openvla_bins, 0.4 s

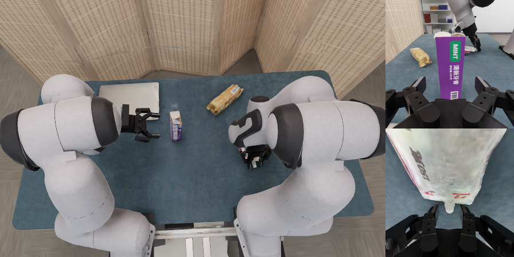R 270 157 1078, 10 80 59, 98 -16 6, 37. L -143 -12 1046, 94 7 32, 7 92 -40, 85. Camera 1078, -1 -40 -92

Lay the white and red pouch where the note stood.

127 118 102 128 128 128 114 128 128 128 128 128 128 255
